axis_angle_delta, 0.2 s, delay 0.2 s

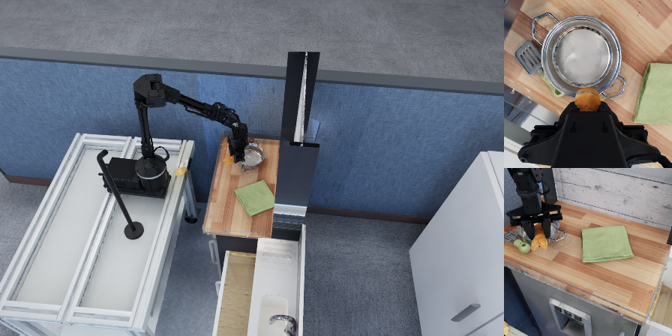R 250 106 64, -1 -1 -100, 61 -79 0, 21. Camera 404 -693 1028, -8 62 -78, 99 13 0

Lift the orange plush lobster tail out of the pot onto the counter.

position: -2.2 -2.1 -2.4; rotation: 0.53 -0.35 0.77 0.9; gripper: 0.0
